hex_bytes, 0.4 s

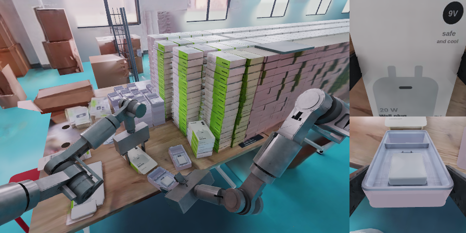R -20 624 413, -55 62 56, 72 0 70, 76. L -201 659 591, 1 100 0, 71 0 71, 86. Base. Camera 680, 0 57 82, 100 0 0

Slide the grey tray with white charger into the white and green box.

8167FE86B7F77FA8024308008008008008008001E0800800800
